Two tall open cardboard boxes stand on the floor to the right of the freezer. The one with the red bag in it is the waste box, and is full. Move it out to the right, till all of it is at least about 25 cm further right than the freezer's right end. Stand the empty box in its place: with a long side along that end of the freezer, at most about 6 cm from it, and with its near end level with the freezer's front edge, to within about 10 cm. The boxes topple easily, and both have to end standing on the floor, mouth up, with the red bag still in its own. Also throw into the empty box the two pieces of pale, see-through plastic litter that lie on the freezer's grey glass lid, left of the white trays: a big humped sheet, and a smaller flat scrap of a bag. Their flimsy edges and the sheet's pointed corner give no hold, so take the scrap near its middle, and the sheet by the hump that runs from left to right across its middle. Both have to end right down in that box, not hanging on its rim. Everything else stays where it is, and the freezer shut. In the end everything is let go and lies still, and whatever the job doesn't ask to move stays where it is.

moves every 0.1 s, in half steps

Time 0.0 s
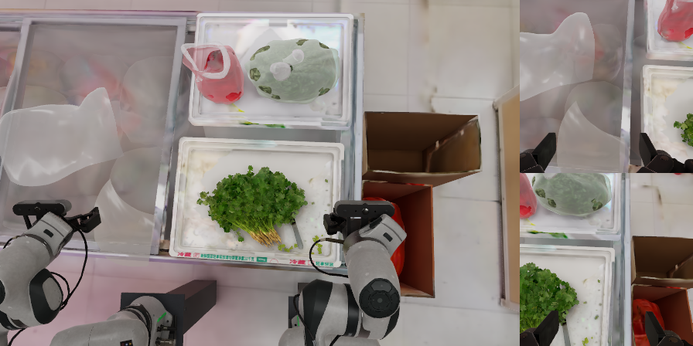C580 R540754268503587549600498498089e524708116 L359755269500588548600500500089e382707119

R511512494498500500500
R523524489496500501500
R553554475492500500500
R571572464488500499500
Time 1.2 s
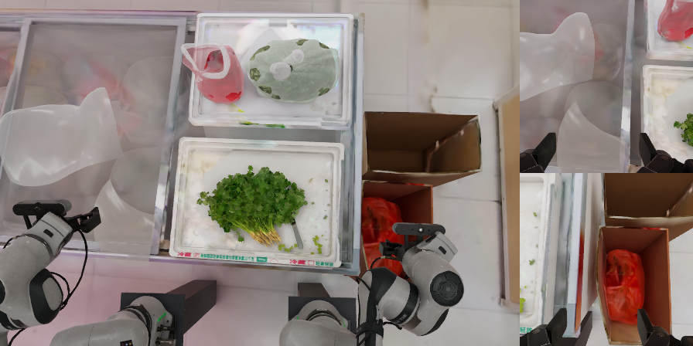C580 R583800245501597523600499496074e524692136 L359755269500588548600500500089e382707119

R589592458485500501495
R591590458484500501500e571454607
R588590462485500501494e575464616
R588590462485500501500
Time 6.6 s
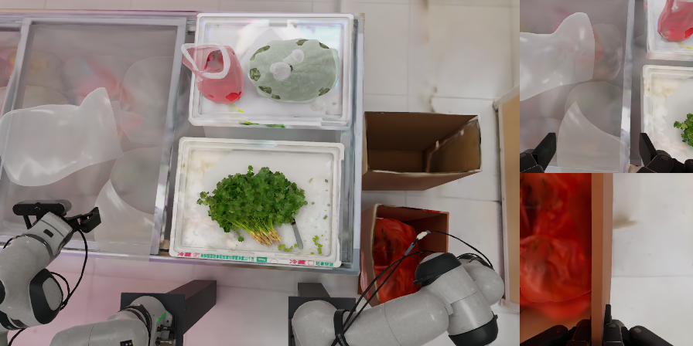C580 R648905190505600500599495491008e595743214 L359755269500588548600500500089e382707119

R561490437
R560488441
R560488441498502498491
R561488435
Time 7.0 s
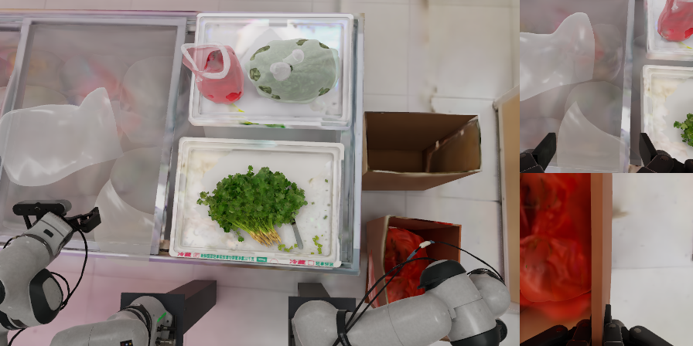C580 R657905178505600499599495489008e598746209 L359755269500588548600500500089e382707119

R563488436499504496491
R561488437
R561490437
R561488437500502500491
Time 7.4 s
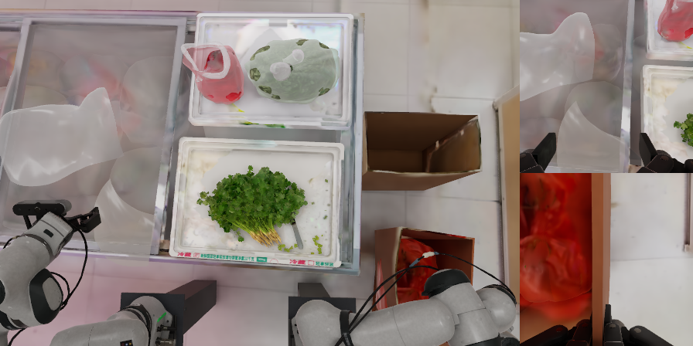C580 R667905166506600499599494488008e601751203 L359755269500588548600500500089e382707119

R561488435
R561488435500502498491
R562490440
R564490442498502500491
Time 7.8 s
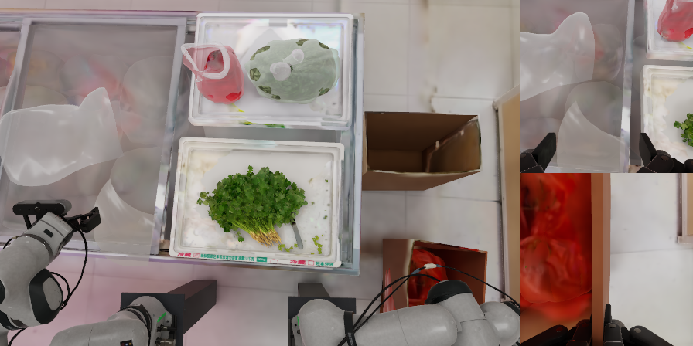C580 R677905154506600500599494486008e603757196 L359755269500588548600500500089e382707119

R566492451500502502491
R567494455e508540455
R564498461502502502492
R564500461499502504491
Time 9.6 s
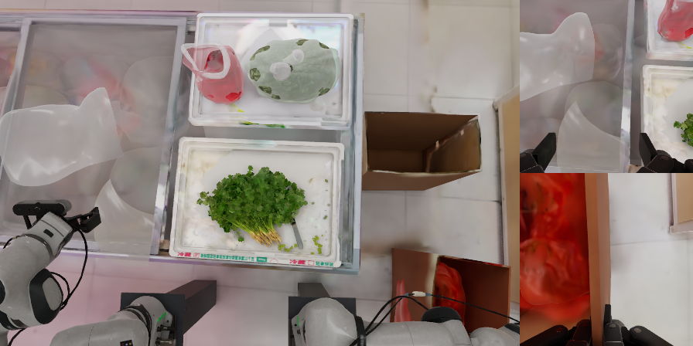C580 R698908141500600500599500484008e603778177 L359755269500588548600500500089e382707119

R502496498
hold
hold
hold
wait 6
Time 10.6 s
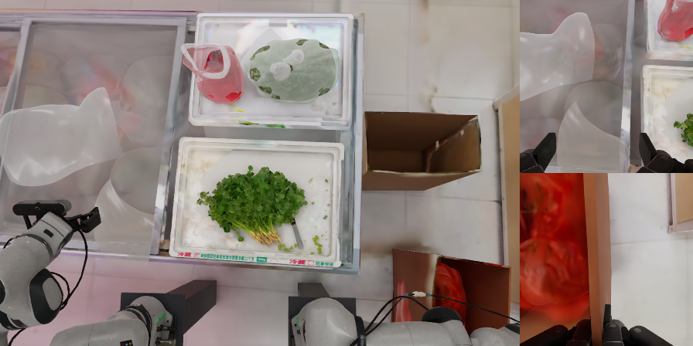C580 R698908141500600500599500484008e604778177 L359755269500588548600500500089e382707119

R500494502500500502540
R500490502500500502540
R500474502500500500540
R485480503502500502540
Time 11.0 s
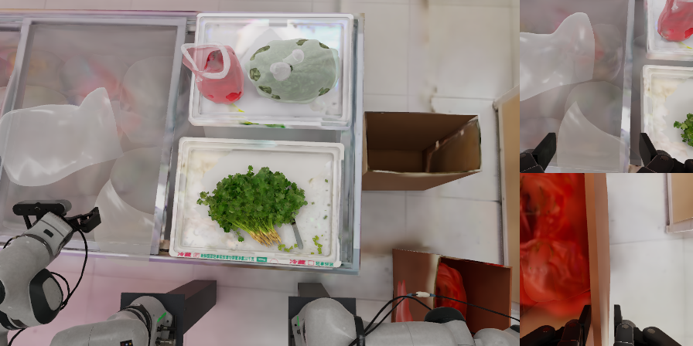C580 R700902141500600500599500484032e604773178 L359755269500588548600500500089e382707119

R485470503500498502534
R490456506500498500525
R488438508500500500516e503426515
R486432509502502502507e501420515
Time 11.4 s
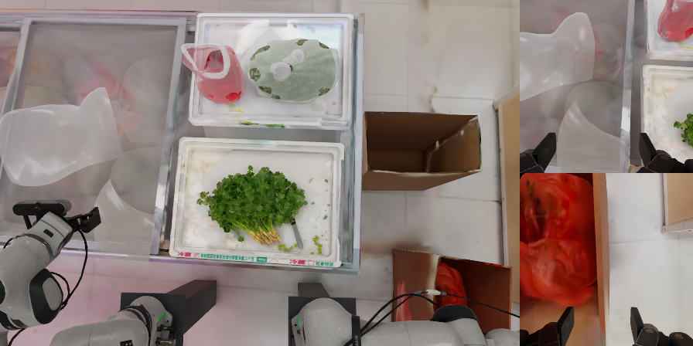C580 R700888141501600500599499484063e605760182 L359755269500588548600500500089e382707119

R476444538502508502500
R466460562502514502500
R451492606498520502500
R444508625498526500500
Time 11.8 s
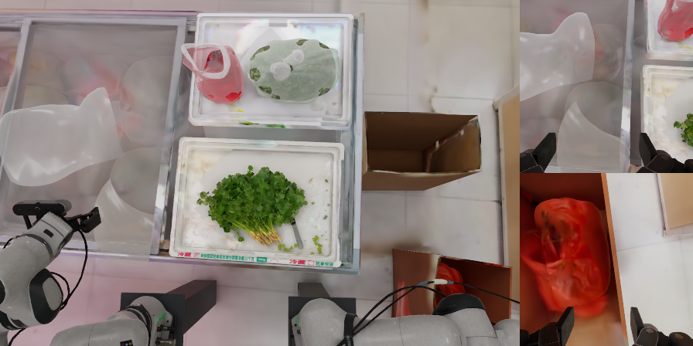C580 R694878157500600501596501471062e603745192 L359755269500588548600500500089e382707119

R439520632498530500500
R440518628498530500500
R442514629498530502500
R444514629498530502500e466474564
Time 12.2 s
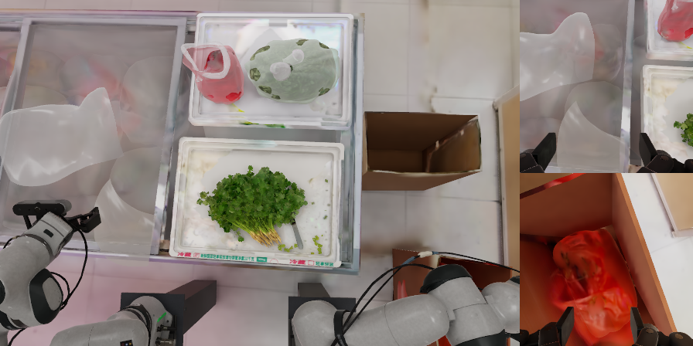C580 R683879185500600500587500450062e596738209 L359755269500588548600500500089e382707119

R442514629498530500500e465478560
R442514627500530500500
R442514627500530502500
R445516631498530502500
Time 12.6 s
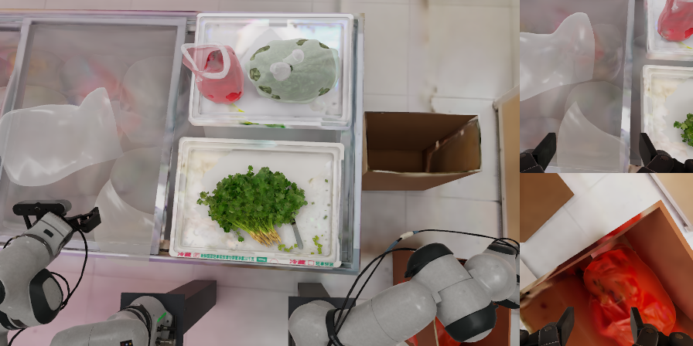C580 R672880213499600501573501431062e587734222 L359755269500588548600500500089e382707119

R446516627496530499500
R444514625498530500500
R445514623498530500500
R447514624498532500500
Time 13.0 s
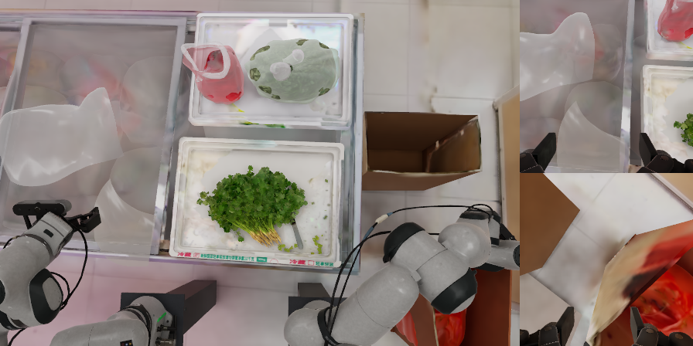C580 R662880241500600501555501416062e577734235 L359755269500588548600500500089e382707119

R446516626498532502500e455514546
R446518627498530502500e458520542
R449516624498530502500
R449516624498530500500
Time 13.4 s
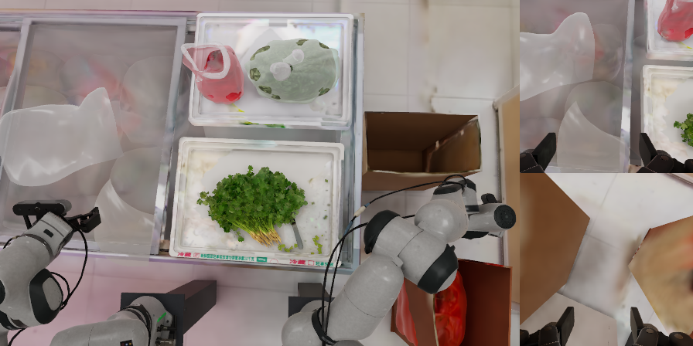C580 R651880269500600501533501406062e567736243 L359755269500588548600500500089e382707119

R446518626498528500500
R448518626498530502500
R451518624498530502500
R453518625498530502500
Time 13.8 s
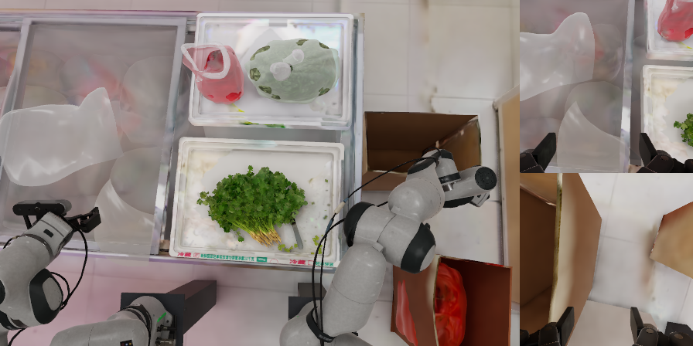C580 R640881297500600501511501401062e558743251 L359755269500588548600500500089e382707119

R454520611496526499500
R460518598496522499500
R476518562498516502500e499536506
R484518535500510502500e506526501
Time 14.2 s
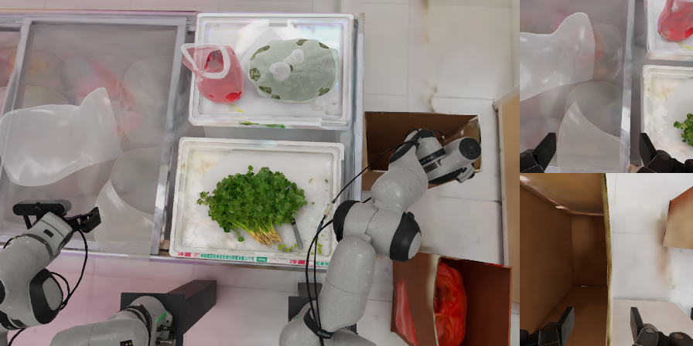C580 R633881315500600500496500400062e553751254 L359755269500588548600500500089e382707119

R494518507
R494516501
R492518498
R495518497
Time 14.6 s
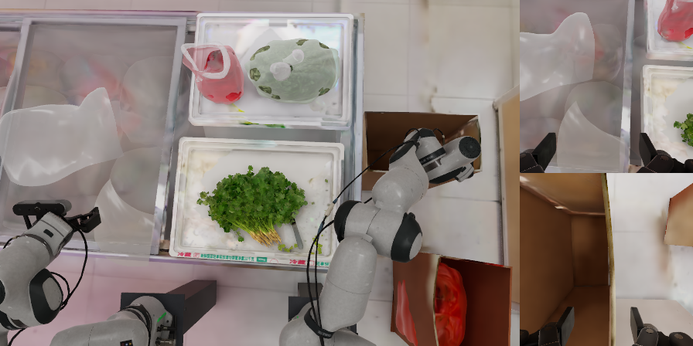C580 R633882316500600500495500400062e554751254 L359755269500588548600500500089e382707119

R498512500
R500504502
hold
R498504498
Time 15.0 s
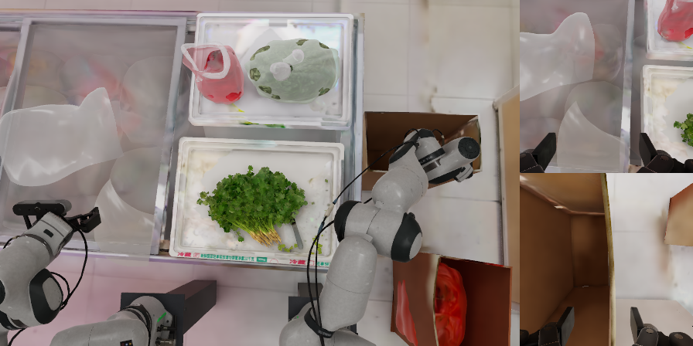C580 R633883316500600500495500400062e554752254 L359755269500588548600500500089e382707119

hold
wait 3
R499516496
R499530494
R500560490500500500490
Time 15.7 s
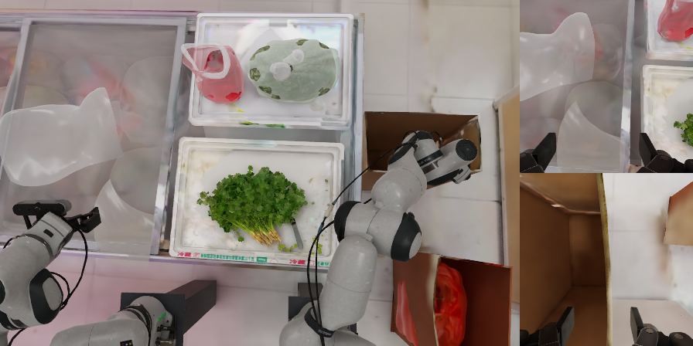C580 R632888314500600500495500400062e554755254 L359755269500588548600500500089e382707119

R502574490500500500490
R501578494500500500482
R502572500500500500491
R501562506502500500483
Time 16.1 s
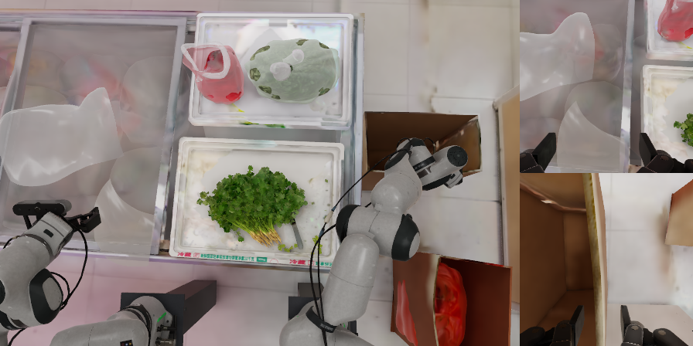C580 R632903313500600499495499400042e557767253 L359755269500588548600500500089e382707119

R503560505502500500492
R503542503502500500490
R501524504
R501504504500500500466
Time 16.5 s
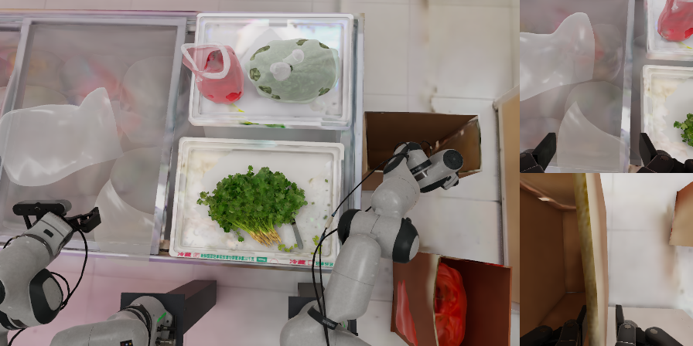C580 R633911313500600500496500400030e559775251 L359755269500588548600500500089e382707119

R500496502500502500468e511492496
R500496500498502500471e511492496
R500496500500500500481
R500500500500500500491
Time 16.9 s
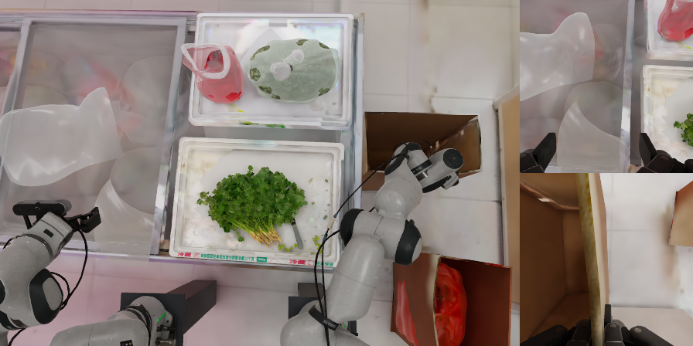C580 R633911313500600500495500400009e560774251 L359755269500588548600500500089e382707119

R500500500500500500491
R500500500500500500491
R500494502
R500486502
R500470500504498501491
R504456501
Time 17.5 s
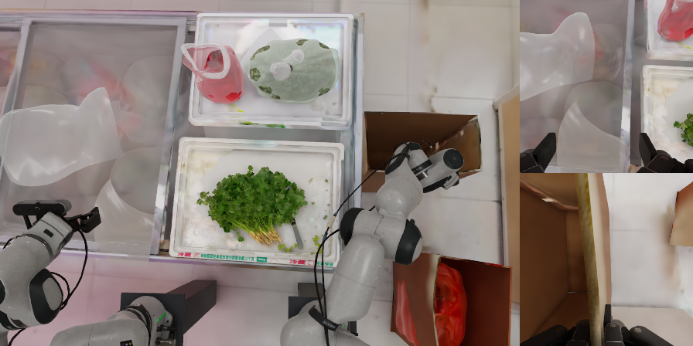C580 R632908313500600501496501400009e561772251 L359755269500588548600500500089e382707119

R530458492504486501491
R555470491504476499490
R575480485504468499490
R574484477502464500490
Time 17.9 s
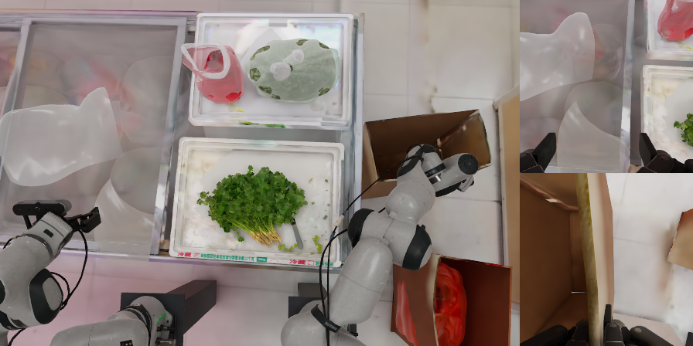C580 R643904308500600502515502401009e566769248 L359755269500588548600500500089e382707119

R562486477502462502491
R555486475502462502491
R547486473502462502491
R543486470502464500491e537494471
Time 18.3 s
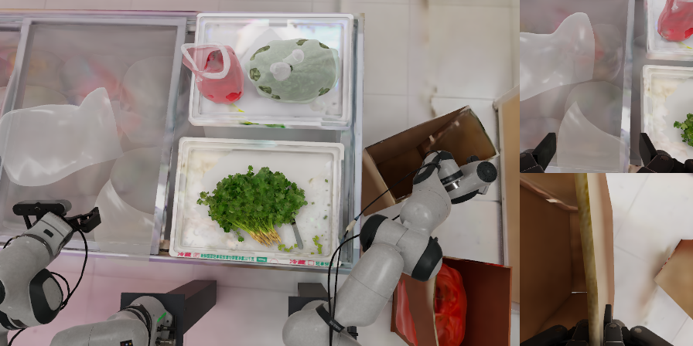C580 R654903301499600502543502410009e573770243 L359755269500588548600500500089e382707119

R531488468502464500491e532484476
R526488467502462500491
R514488464502462500491
R504490462502464502491
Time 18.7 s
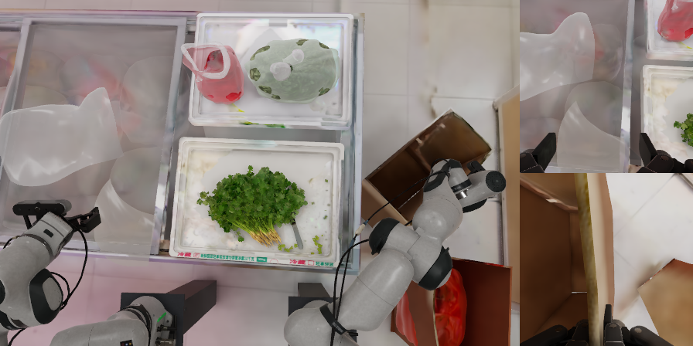C580 R658902293498600501566502425009e578767239 L359755269500588548600500500089e382707119

R495492458502464502491
R491490457502464502491
R479492457500462500491
R468494456502462500491
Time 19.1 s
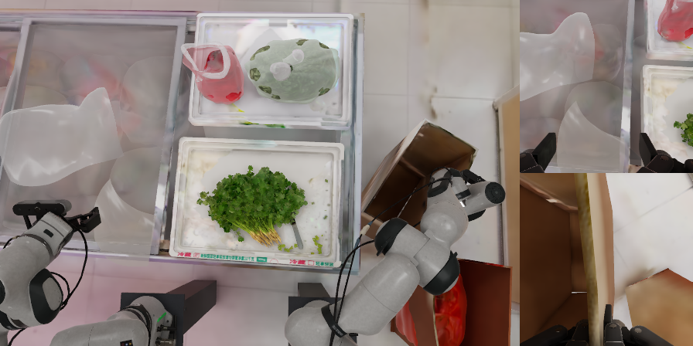C580 R656903283498600501585502447009e580759238 L359755269500588548600500500089e382707119

R457496454502464500491
R453494451502464502491
R445494451500464500491
R437496450500464500491
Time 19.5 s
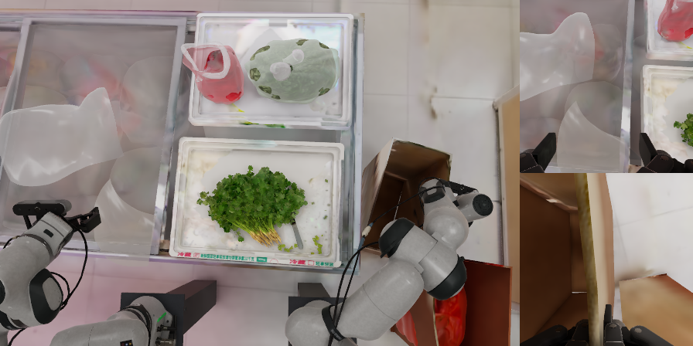C580 R645904273498600500596502472009e580750237 L359755269500588548600500500089e382707119

R429498452502464500491e509446479
R425498451502464502491e511452476
R446500456502476502491
R466506460502486500491
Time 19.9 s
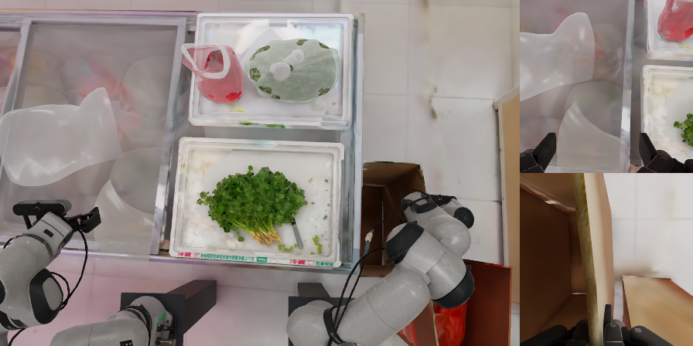C580 R632906263497600499600503493009e582743234 L359755269500588548600500500089e382707119

R486512468
R496514471
R500514473
R497512477
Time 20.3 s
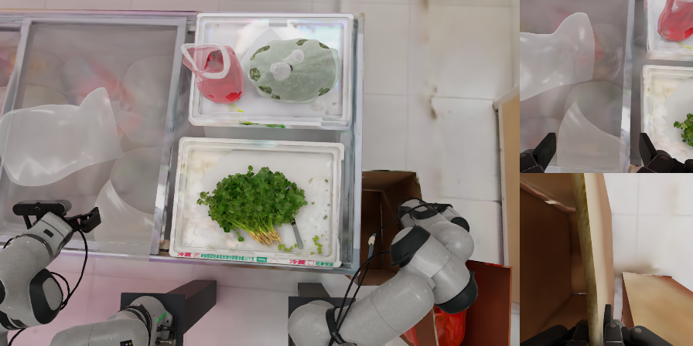C580 R631909257498600500600502495009e584744231 L359755269500588548600500500089e382707119

R496506489
R495506493
R497504497
R497504497
R497504497
R497504497
R497504497
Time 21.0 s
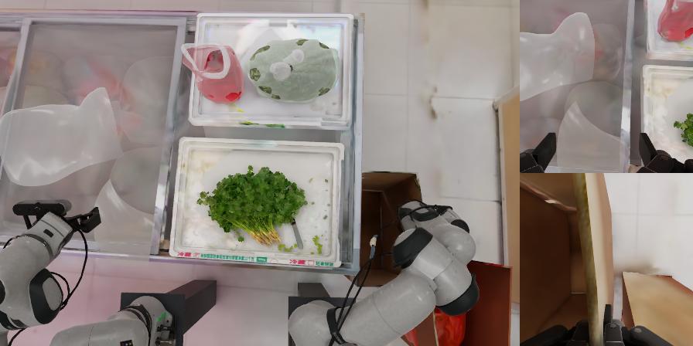C580 R631910255498600500600502495009e585744230 L359755269500588548600500500089e382707119

R497504497
R496502499
R496502499
R496502499
R496502499
R496502499
R496502499
R496502499
R496496499498500502540 L498508500500506502500
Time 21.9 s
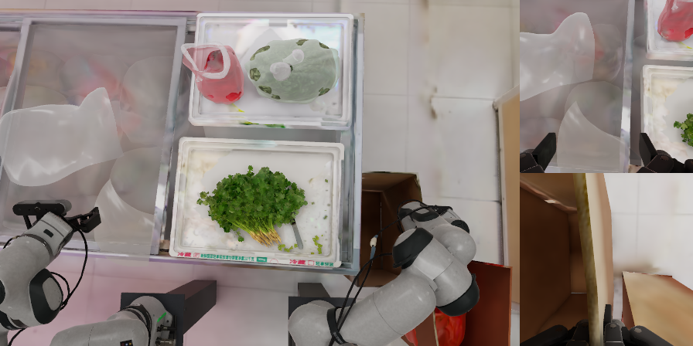C580 R631910255498600500600503495009e585744230 L359755269500588548600501499089e381707119

R496492499498500502540 L497514497497512503500
R496476499498500502540 L493534494497524505500
R504458501500500498540 L491546494494534509500
R504438501500500500534 L490564492494546511500
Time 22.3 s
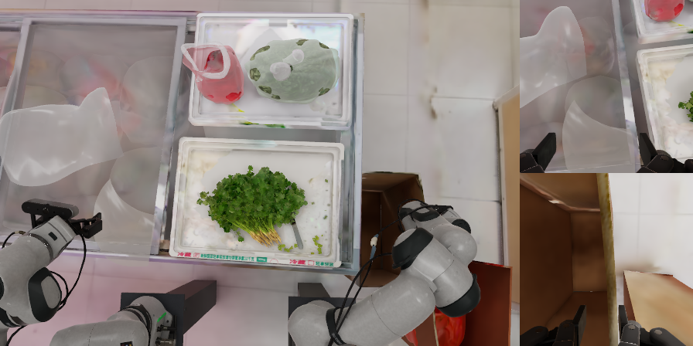C580 R630905255497600500600503495042e584740230 L358763268504590544597506478089e377706120

R502432498500500500525 L488568491493552515500
R504418499498500500515 L486570491491554514500
R504408499498500498506 L484570490491554514500
R506398491498502500500 L484570490491554512500
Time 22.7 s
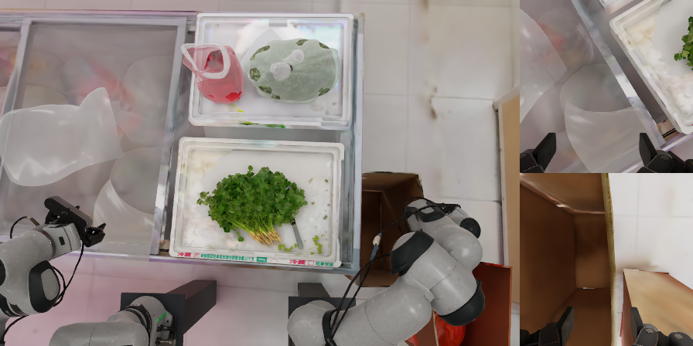C580 R630889256497600500600503495062e579726227 L355778265510593535580513441089e368702124

R511398480500504500500 L484572490493554513500
R527410451500508500500 L486572489493554515500
R536422436500510498500 L484572490491552514500
R548438412498514498500 L484572490491552514500
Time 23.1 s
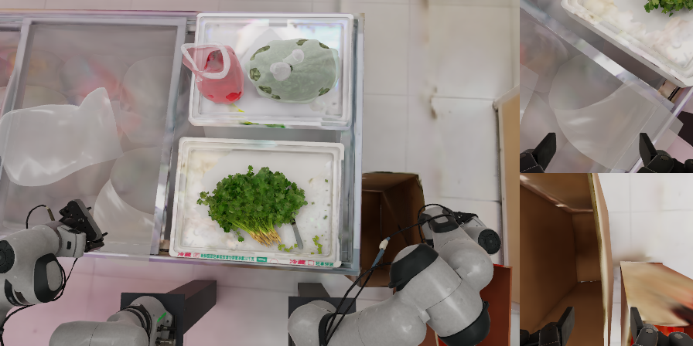C580 R636872245497600500599503489062e576712219 L353793262512596524548516414089e361696132

R553446405498516498500 L481572492491554514500
R557450398498516498500 L484570490491554514500
R557450398500518498500 L484572490491552514500
R556450400500518498500 L484570490493552515500
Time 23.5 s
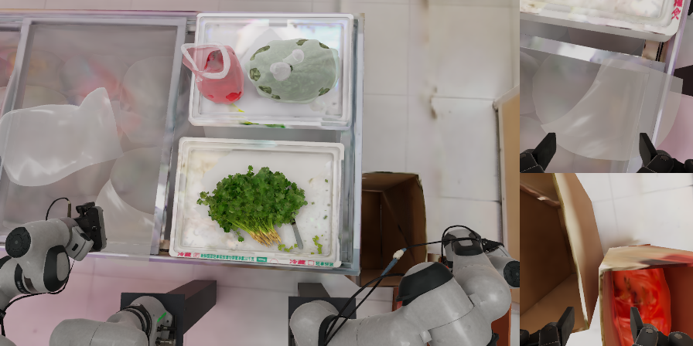C580 R647862223499600500597501476062e576706210 L349808259508599513508512401089e356690145

R556450402500516498500 L484572490493554515500e476472573
R556452404500516500500 L486564491493546513500
R555454405500516500500 L487556495494540511500
R548460420500514498500 L488536497496528507500
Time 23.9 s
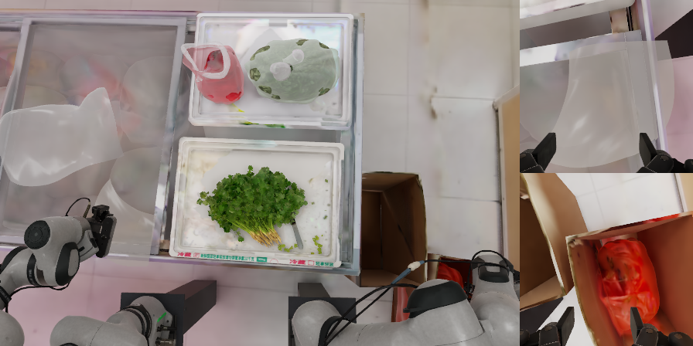C580 R658854202499600500593501464062e577703202 L347821257502600506474506404089e354685157

R538466437500510498500 L492522498497516503500
R524476464500506500500 L496506499500506502500
R517482477500504500500 L496502501
R510490492
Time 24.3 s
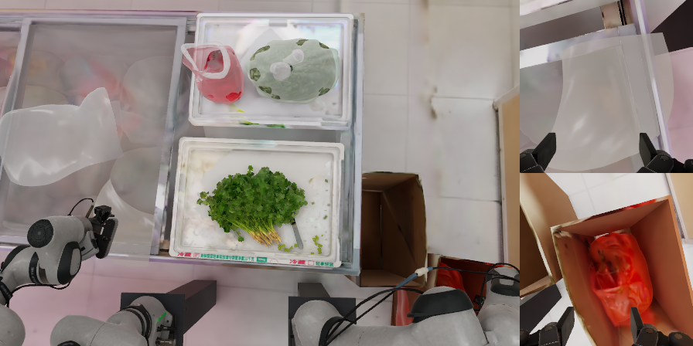C580 R662850195499600500592501460062e578703198 L346822257502600505470505405089e354684161

R505494497
R504494501
R504494501
R504494501
R504494501
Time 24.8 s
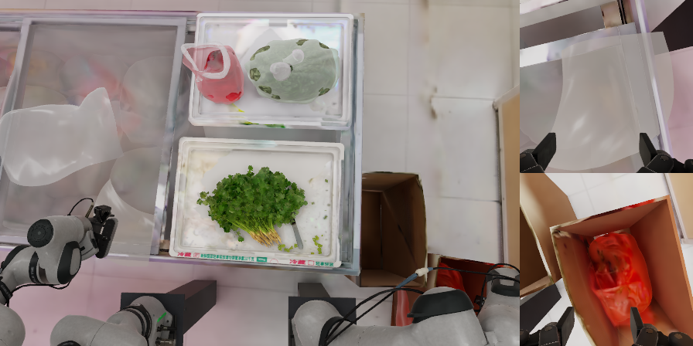C580 R663850195499600500592500460062e578703198 L346822257501600505470505405089e354684161

R502496498
hold
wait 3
L500518498
L500536498
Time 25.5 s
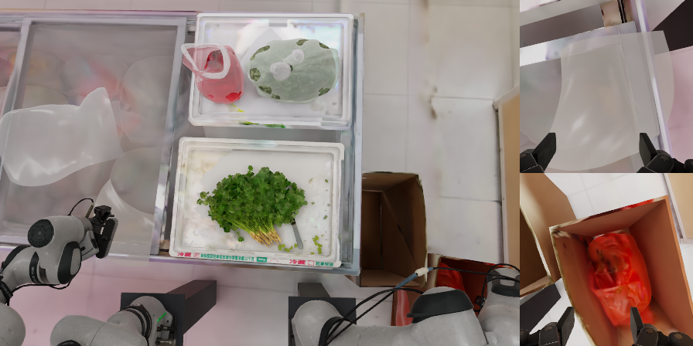C580 R663849194500600500592500460062e578703198 L346825257501600505470505405089e354683165

L501566496500500500488
L500582498500500500488
L498584498500500498485
L500578502500502498494
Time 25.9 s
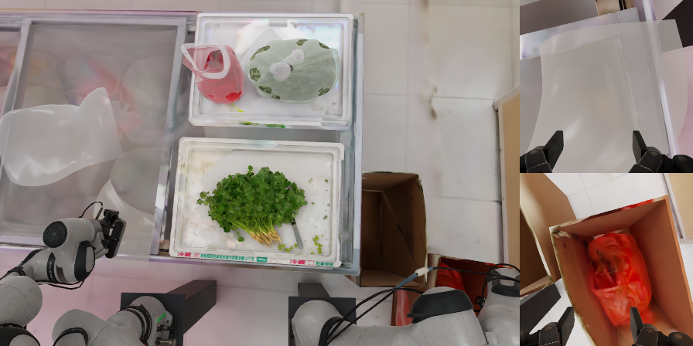C580 R663849194500600500592500460062e578703198 L346840256501600504470505405074e359681188

L494544507500502500495
L500540500e604516608
L492548498e596528617
L502550492e558528601
